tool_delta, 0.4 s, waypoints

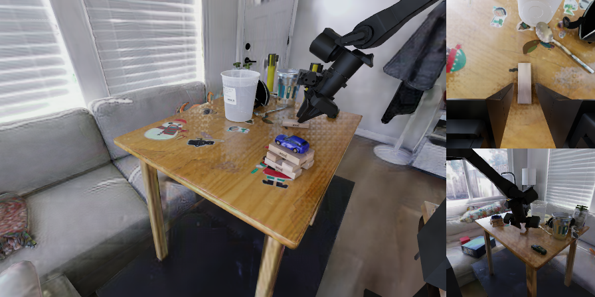R 230 233 568, -47 87 11, 21 -2 98, 38. Camera 264, 0 52 86, 100 0 0

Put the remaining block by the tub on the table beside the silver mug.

R498500516500499501499
